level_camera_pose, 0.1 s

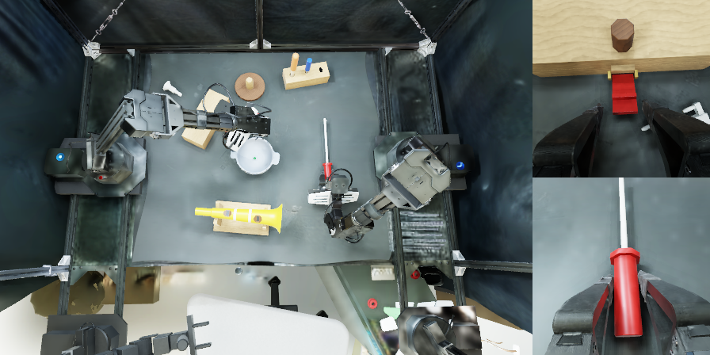R 209 1043 242, -3 45 89, 100 0 3, 22. L -119 1040 385, -56 78 27, 44 1 90, 39. Camera 1058, 1 98 21, 100 -1 0
R552761310497545589600500503022 L470760346444578527544501590039

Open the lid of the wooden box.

R552761310497545589600500503000 L471758346445579527544500590039
